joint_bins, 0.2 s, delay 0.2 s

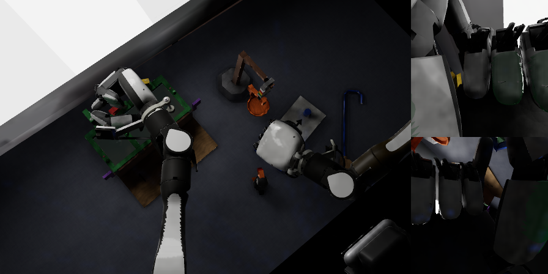R joints -39 -72 34 -101 -67 26, 345 -114 54, 3 9 -100, -98 -20 -5, 23, tips 29 97 69, 32 48 74, 19 75 5, 35 73 -7, 50 72 -24. L joints 20 -96 101 93 33 39, 661 176 154, 36 55 -75, 87 -49 6, 0, tips 39 -91 63, 36 -65 64, 19 -76 8, 34 -74 -5, 46 -74 -24. Camera 274 178 1218, 17 -14 -97, -62 -78 0

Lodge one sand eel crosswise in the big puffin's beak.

124 120 135 124 126 131 54 128 128 128 128 128 128 128 128 128 128 128 128 128 128 128 128 128 128 128 128 128 0 128 128 128 128 128 128 128 128 128 128 128 128 128 128 128
